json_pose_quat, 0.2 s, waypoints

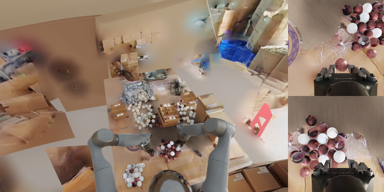R 475 -258 87, -1 0 -100, 16 -99 0, 45. L 435 -11 81, 0 -25 -97, -51 -83 22, 36. Camera -51 68 1310, 70 -4 -71, -8 -100 -2
{"right": {"position": [0.475, -0.258, 0.087], "rotation": [0.001, 0.997, 0.078, -0.003], "gripper": 0.045}, "left": {"position": [0.435, -0.011, 0.081], "rotation": [0.121, 0.957, -0.262, 0.032], "gripper": 0.036}}

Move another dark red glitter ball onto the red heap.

{"right": {"position": [0.475, -0.259, 0.087], "gripper": 0.046}, "left": {"position": [0.459, -0.023, 0.081], "rotation": [0.129, 0.957, -0.258, 0.037], "gripper": 0.025}}
